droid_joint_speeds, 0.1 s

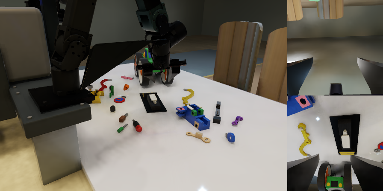R joints 1 107 44 0 -21 -50, 360 -186 144, 39 38 -84, -79 60 -9, 52. L joints 2 -2 0 -1 1 0, 249 254 358, 100 1 -3, -1 100 4, 85. Camera -146 -737 383, 56 74 -37, 79 -61 0

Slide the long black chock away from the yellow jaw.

[0.04, 0.57, 0.27, -0.01, -0.05, -0.25, 0.40, 0.00, 0.00, 0.00, 0.00, 0.00, 0.00, 0.00]
